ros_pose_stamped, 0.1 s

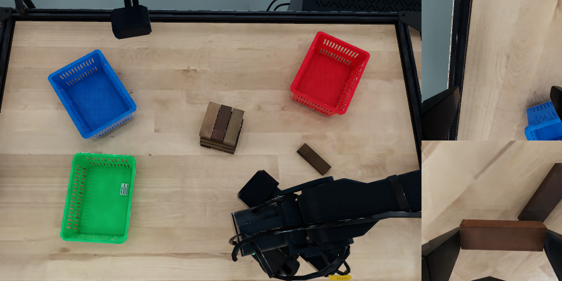R -75 -131 49, 0 0 -100, 68 73 0, 68. L 313 145 112, 1 -2 -100, -98 -18 -1, 79. Camera -118 16 708, 29 -3 -96, -1 -100 3
right_pose: {position: {x: -0.0753, y: -0.1308, z: 0.0490}, orientation: {x: 0.368, y: 0.930, z: -0.001, w: 0.002}}
right_gripper: {position: 0.0684}
left_pose: {position: {x: 0.3133, y: 0.1447, z: 0.1116}, orientation: {x: 0.769, y: -0.640, z: 0.009, w: 0.003}}
left_gripper: {position: 0.0791}

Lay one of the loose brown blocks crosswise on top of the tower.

right_pose: {position: {x: -0.0436, y: -0.0909, z: 0.0661}, orientation: {x: 0.314, y: 0.949, z: 0.000, w: 0.007}}
right_gripper: {position: 0.0575}
left_pose: {position: {x: 0.3133, y: 0.1447, z: 0.1116}, orientation: {x: 0.768, y: -0.640, z: 0.009, w: 0.002}}
left_gripper: {position: 0.0798}
